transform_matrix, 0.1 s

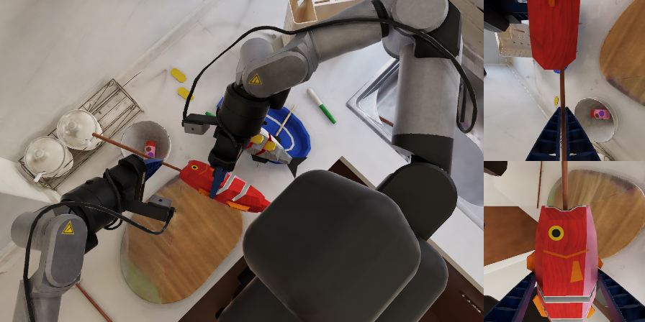R 264 -24 407, -24 66 -71, 26 -66 -70, 77. L 395 44 402, 5 -73 -68, -29 64 -71, 5. Camera 141 30 1240, 15 -15 -98, -70 -71 0
right matrix: 0.935 0.262 -0.238 0.264 0.354 -0.661 0.662 -0.024 0.016 -0.703 -0.711 0.407; gripper: 0.077
left matrix: -0.956 -0.289 0.048 0.395 -0.230 0.638 -0.735 0.044 0.182 -0.714 -0.677 0.402; gripper: 0.005

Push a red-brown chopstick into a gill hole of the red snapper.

right matrix: 0.935 0.262 -0.240 0.264 0.355 -0.661 0.661 -0.024 0.015 -0.703 -0.711 0.407; gripper: 0.037
left matrix: -0.956 -0.290 0.049 0.391 -0.231 0.639 -0.734 0.043 0.182 -0.713 -0.678 0.402; gripper: 0.000
